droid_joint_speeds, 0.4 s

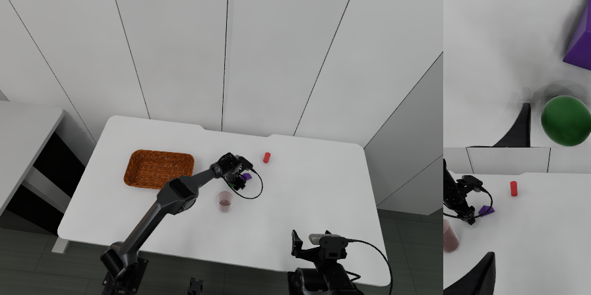R joints 3 0 -26 -1 60 1, 111 -288 285, 85 10 -52, 7 -99 -7, 100. L joints -40 147 -122 3 59 -5, 398 -47 23, 9 -8 -99, -65 -76 0, 63. Camera -122 -8 1079, 56 2 -83, 6 -100 2

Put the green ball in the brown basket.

[0.00, 0.00, 0.00, 0.00, 0.00, 0.00, 0.00, 0.00, 0.02, -0.04, 0.01, 0.04, 0.00, 1.00]
